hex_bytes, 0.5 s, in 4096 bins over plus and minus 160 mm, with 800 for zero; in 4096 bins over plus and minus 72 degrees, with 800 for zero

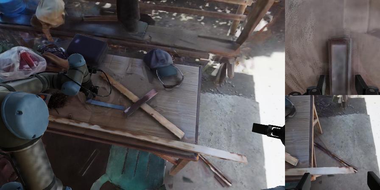R 412 573 210, 12 89 44, 97 -2 -23, 87. L -319 974 590, 0 100 1, 98 0 -20, 49. Camera 992, 0 86 52, 100 0 0

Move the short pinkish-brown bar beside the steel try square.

8008008008008008000007FC80D6EC800803800650
